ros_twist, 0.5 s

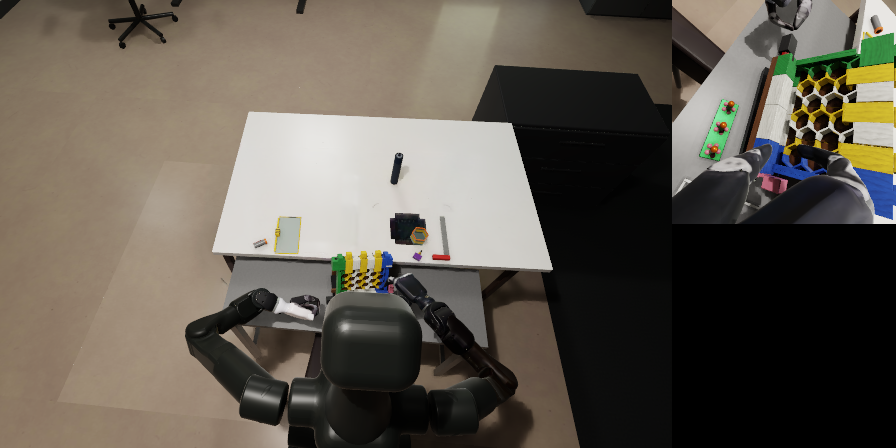R 392 -105 88, 15 68 -72, 82 31 47, 22, tips -10 88 172, -11 130 186, -17 88 124, -37 96 123, -56 103 119. L 370 131 11, 70 -69 -19, -69 -58 -42, 0, tips -10 107 162, -12 139 166, 6 108 114, 22 106 114, 43 109 112. Camera -90 49 1281, 53 3 -85, 6 -100 1

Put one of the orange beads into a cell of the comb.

right_twist: {linear: {x: -0.043, y: -0.051, z: -0.114}, angular: {x: 0.40, y: 0.48, z: -0.32}}
right_gripper: {position: 0.022}
right_thumb: {thumb_x: 0.000, thumb_y: 0.000, thumb_z: 0.000}
right_index: {index_x: 0.000, index_y: 0.000, index_z: 0.000}
right_middle: {middle_x: 0.000, middle_y: 0.000, middle_z: 0.000}
right_ring: {ring_x: 0.000, ring_y: 0.000, ring_z: 0.000}
right_little: {little_x: 0.000, little_y: 0.000, little_z: 0.000}
left_twist: {linear: {x: 0.000, y: 0.000, z: 0.000}, angular: {x: 0.00, y: 0.00, z: 0.00}}
left_gripper: {position: 0.000}
left_thumb: {thumb_x: 0.000, thumb_y: 0.000, thumb_z: 0.000}
left_index: {index_x: 0.000, index_y: 0.000, index_z: 0.000}
left_middle: {middle_x: 0.000, middle_y: 0.000, middle_z: 0.000}
left_ring: {ring_x: 0.000, ring_y: 0.000, ring_z: 0.000}
left_little: {little_x: 0.000, little_y: 0.000, little_z: 0.000}
